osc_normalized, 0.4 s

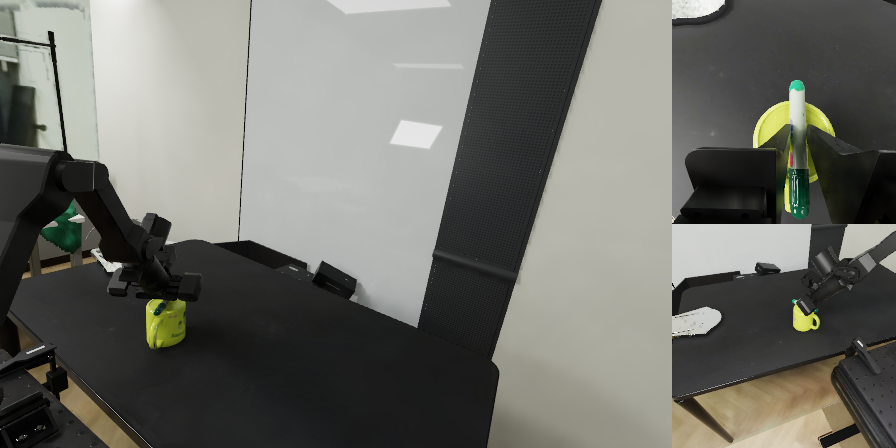R 441 286 116, 55 34 -76, 54 -84 1, 13. Camera -19 -372 553, 86 43 -27, 48 -87 13

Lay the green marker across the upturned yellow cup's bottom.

[-0.004, -0.009, -0.021, -0.012, 0.018, -0.002, 0.18]
